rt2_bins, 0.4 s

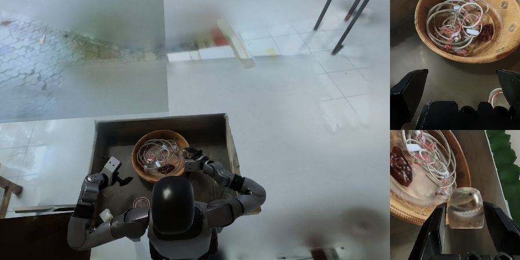R 308 -35 132, 65 64 -40, 61 -13 78, 42. L 222 235 142, 52 -48 -71, -67 -75 1, 80. Camera -174 -37 1068, 54 -4 -84, -5 -100 1

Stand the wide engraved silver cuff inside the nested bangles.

0 92 164 135 97 70 203 156 128 128 128 128 128 128 0
